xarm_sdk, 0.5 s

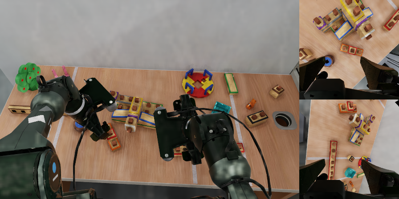R 202 -104 141, 45 11 -88, 86 21 47, 99. L 238 153 85, 18 -17 -97, -72 -70 -1, 99. Camera -112 -31 712, 58 3 -81, 6 -100 0
right.set_servo_cartesian([202.0, -103.8, 141.3, 152.2, 0.1, 103.8])
right.set_gripper_position(842)
left.set_servo_cartesian([237.7, 152.6, 85.3, -179.2, -14.4, -46.1])
left.set_gripper_position(843)

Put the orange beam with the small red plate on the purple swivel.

right.set_servo_cartesian([202.3, -105.8, 142.1, 151.9, 0.3, 103.4])
right.set_gripper_position(850)
left.set_servo_cartesian([227.8, 131.0, 66.8, -180.4, -14.9, -57.5])
left.set_gripper_position(850)
